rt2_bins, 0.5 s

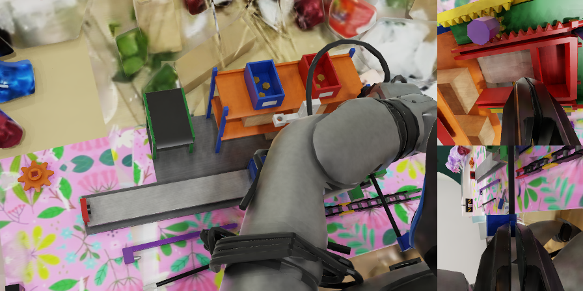R 102 -171 94, 49 76 -43, -1 -49 -87, 4. L 258 -120 97, 19 -4 -98, -94 26 -20, 0. Camera 20 194 715, 40 -21 -89, -28 -95 10

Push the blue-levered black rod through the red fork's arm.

0 129 130 128 130 130 128 255 128 128 128 128 128 128 255
